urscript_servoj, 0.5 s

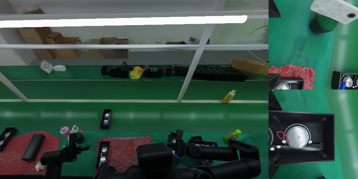R joints 69 -98 -31 -153 -125 -10 -71, 272 -258 144, 32 -10 -94, -28 -96 0, 92. L joints 42 54 60 -120 91 83 21, 287 528 175, 42 5 -91, 11 -99 0, 108. Camera -75 70 1246, 69 0 -73, -3 -100 -3
servoj([1.1979, -1.7080, -0.5420, -2.6655, -2.1791, -0.1763, -1.2439]) # right
rq_move(37) # right
servoj([0.7264, 0.9399, 1.0493, -2.0867, 1.5904, 1.4530, 0.3587]) # left
rq_move(0) # left

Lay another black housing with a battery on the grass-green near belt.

servoj([1.0889, -1.9327, -0.7206, -2.4789, -2.5109, -0.1041, -1.1675]) # right
rq_move(64) # right
